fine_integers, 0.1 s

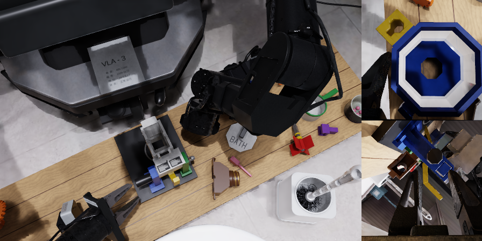R 298 -58 219, -44 82 -37, -72 -7 70, 28. L 161 279 184, -3 70 -71, 100 4 0, 88. Camera 427 4 912, -33 12 -94, 34 94 0
29762,-5763,21946,-14252,20531,16797,2847,16067,27918,18376,-17262,-17857,-7087,8833

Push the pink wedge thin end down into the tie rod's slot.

29753,-5758,21942,-14256,20534,16797,2925,16069,27917,18375,-17272,-17845,-7082,8860
